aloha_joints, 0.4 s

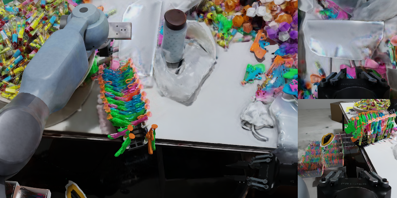R joints -7 17 -36 100 52 -8 -52, 441 -145 96, 15 83 -53, 98 -18 1, 25. L joints -38 -75 95 -35 -40 16 47, 807 196 65, 45 -5 -89, -89 -7 -45, 22. Camera 112 24 1093, 46 4 -89, 9 -100 0
[-0.656, -1.311, 1.653, -0.616, -0.692, 0.281, 0.823, 0.21, -0.120, 0.290, -0.629, 1.749, 0.906, -0.136, -0.913, 0.25]

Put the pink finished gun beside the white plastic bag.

[-0.651, -1.314, 1.651, -0.613, -0.691, 0.273, 0.816, 0.22, -0.120, 0.287, -0.629, 1.750, 0.907, -0.135, -0.915, 0.24]
